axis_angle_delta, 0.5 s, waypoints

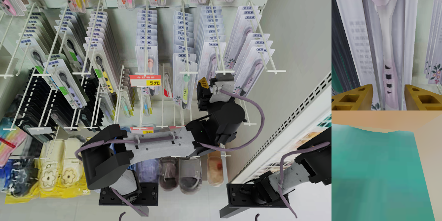R 270 -508 789, 83 -1 -56, -3 -100 -2, 94. L 274 -37 803, 99 12 0, 12 -99 -5, 31. Camera -151 80 1371, 49 2 -87, 1 -100 -2

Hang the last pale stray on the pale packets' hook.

right position: 0.0 0.0 0.0; rotation: -0.56 -0.65 0.51 0.1; gripper: 9.4
left position: 0.6 0.0 0.7; rotation: -0.91 -0.40 0.11 1.3; gripper: 3.1
